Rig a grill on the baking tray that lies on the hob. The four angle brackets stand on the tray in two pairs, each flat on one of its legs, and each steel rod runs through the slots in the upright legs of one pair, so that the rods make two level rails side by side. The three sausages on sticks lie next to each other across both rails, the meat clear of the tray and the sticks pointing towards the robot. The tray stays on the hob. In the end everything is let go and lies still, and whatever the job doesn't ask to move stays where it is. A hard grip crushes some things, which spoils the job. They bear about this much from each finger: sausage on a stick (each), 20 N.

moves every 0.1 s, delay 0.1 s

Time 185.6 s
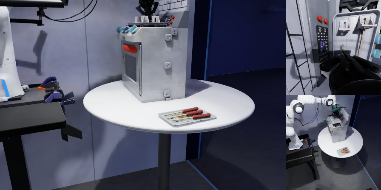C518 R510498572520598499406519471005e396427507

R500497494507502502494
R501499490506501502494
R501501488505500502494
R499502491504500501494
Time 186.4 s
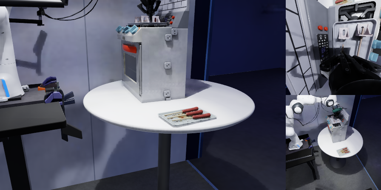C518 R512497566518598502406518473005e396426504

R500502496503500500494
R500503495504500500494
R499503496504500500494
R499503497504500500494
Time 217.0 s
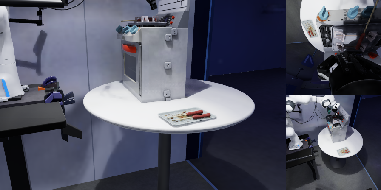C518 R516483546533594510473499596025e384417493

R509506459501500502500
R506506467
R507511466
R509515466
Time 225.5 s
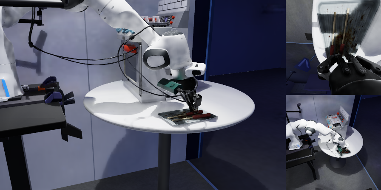C518 R556592472531594513461500592025e434476476

R507503501
R506501501
R506500501
R506500501
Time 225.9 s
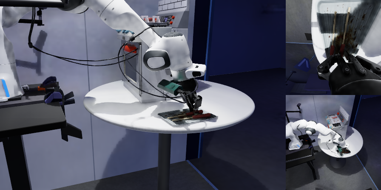C518 R556593472531594513461500592025e434478476

R505500501
R505501501
R503501501
R502501501
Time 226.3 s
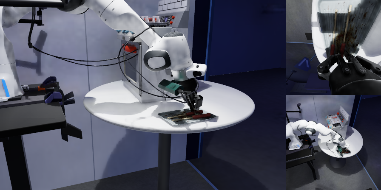C518 R557593472532594513461501592025e434478476

hold
R500500500501500500487
R500499499501500500487
R500499499501500500491
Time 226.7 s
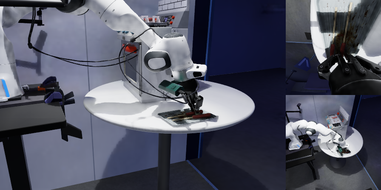C518 R557593473533594513461500592016e434479476

hold
hold
hold
hold
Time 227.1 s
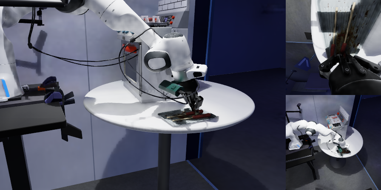C518 R558593472533593514461500592012e434479476

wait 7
R499495500
R499490500
R499479500
R498469500
R497461500
R493459500
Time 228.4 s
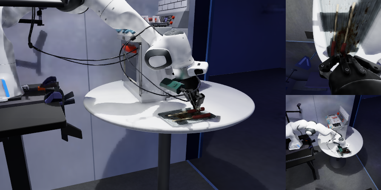C518 R560588473535593514461501592012e434477476

R488466500500500503500
R485474499499500504500
R483485499499501505500
R483492498499501505500
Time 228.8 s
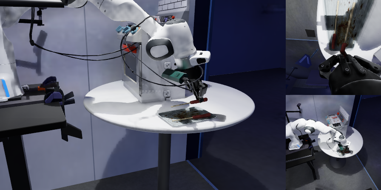C518 R561580473536592515460501592012e433472476

R484496497499501504500
R485498497499501504500
R486497497499501504500
R487496497499501504500
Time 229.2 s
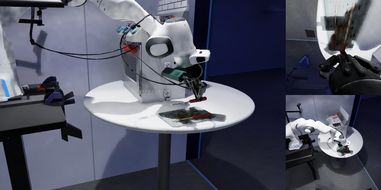C518 R560579473535592515460500592012e432470476

R488496497499501503500
R491497498
R493499500
R496501501
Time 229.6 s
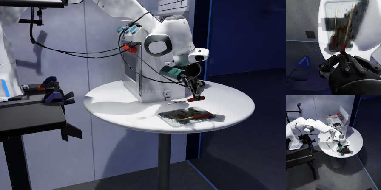C518 R558578472533593515460499592012e432468476

R499502501
R501502501
R503502500
R503501499
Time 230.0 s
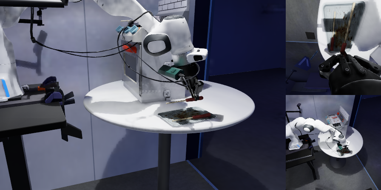C518 R557578473532594514461499592012e431467476

R503501499
R503501499
R503501500
R503501500
R503501500
R503501500
R503501500
R503501500
R503501500
R503501500
R503501500
R498485500
R491469500500501499500
R484448505501502499500
R475432510501503499500
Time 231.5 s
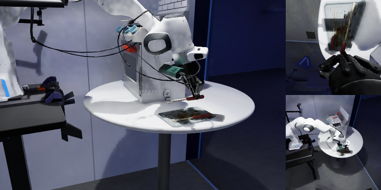C518 R558574473534593514461500592012e430463477

R465422516501504500500
R465441515501503502500
R459443516501503502500
R455445518501503503500
